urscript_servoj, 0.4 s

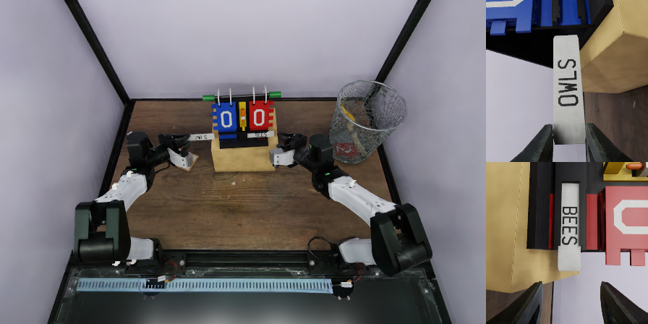R joints 21 75 38 20 -16 -84, 367 -117 209, 76 57 -30, 35 3 94, 42. L joints 1 80 38 21 44 91, 380 208 199, 70 -66 -26, -35 1 -94, 23. Camera -172 3 959, 52 1 -86, 0 -100 -1
servoj([0.3594, 1.3136, 0.6639, 0.3434, -0.2742, -1.4720]) # right
rq_move(139) # right
servoj([0.0247, 1.3930, 0.6579, 0.3623, 0.7686, 1.5902]) # left
rq_move(192) # left

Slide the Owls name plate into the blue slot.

servoj([0.0002, 1.3946, 0.6530, 0.3753, 0.7481, 1.5783]) # left
rq_move(255) # left
